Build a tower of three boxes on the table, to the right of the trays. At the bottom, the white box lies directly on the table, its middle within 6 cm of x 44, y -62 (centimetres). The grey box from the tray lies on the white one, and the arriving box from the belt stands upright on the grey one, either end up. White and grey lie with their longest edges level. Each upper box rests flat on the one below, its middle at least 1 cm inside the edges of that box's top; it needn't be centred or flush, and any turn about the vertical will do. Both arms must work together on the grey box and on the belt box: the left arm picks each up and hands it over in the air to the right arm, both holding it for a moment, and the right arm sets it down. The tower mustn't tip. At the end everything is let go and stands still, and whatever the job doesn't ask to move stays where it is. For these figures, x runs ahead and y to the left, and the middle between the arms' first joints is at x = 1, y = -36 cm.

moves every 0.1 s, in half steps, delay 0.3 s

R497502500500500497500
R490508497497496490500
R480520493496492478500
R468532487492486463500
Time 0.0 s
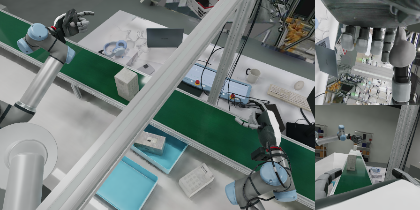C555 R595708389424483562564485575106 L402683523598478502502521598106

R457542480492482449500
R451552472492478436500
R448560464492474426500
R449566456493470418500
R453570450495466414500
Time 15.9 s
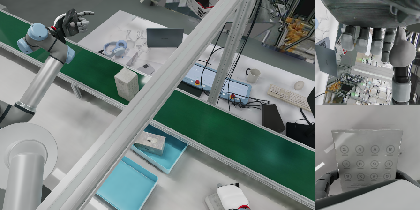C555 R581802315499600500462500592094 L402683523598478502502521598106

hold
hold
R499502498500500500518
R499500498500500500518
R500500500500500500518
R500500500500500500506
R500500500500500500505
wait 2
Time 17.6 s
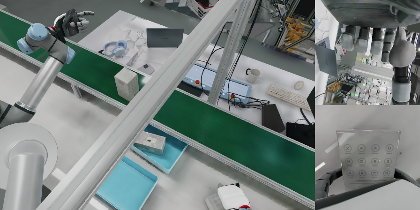C555 R581799314499600499462500592098 L402683523598478502502521598106

R500452503
R500450503
R500450503
R500452503
R500464503
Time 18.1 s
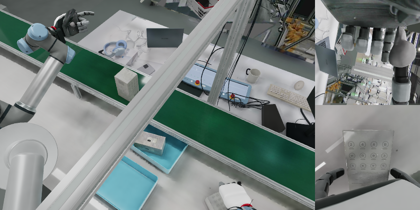C555 R581792314499600499462500592098 L402683523598478502502521598106

R501474502
R501484502
R500490503
R500494503
R500496503
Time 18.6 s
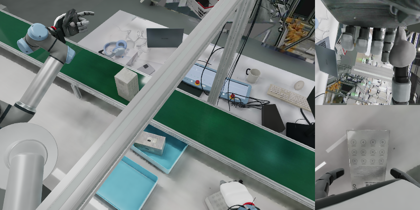C555 R581787314499600499462500592098 L402683523598478502502521598106

R500496503
hold
hold
hold
hold
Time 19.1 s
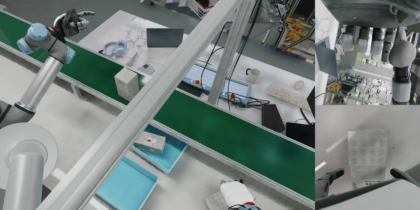C555 R581786314499600499462500592098 L402683523598478502502521598106

hold
L507500500
L523502498501500502500
L551504492502500506500
L588506484503498510500
L624510475505498514500
L658514461507498520500
L686522445508496524500
L706530425509496528500
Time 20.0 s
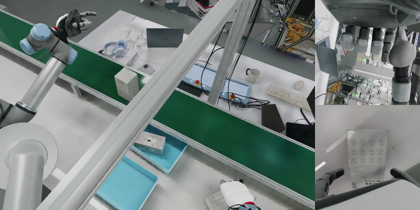C555 R581786315499600500462500592098 L407684522598480503502521598106

L721536401511496532500
L726544378512496536500
L673536397509498528500
L670540380511498532500
L663544357512498536500
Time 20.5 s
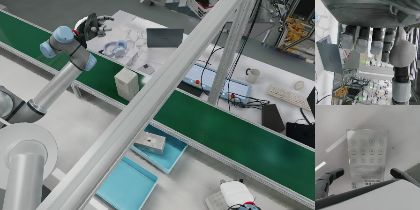C555 R581786315499600500462500592098 L434688514600492504497517599106

L666550328514500542500
L658554301515500546500
L616542338513500538500
L597540327513500540500
L577538317514502542500
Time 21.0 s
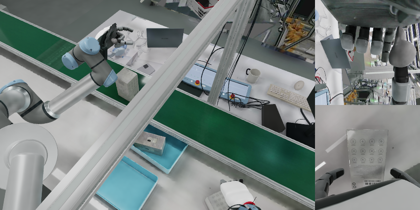C555 R581786315499600500462500592098 L461694494599510505494510599106

L561538299516502548500
L542536286518504551500
L517530287520506553500
L495522296520506553500
L472516313521508552500
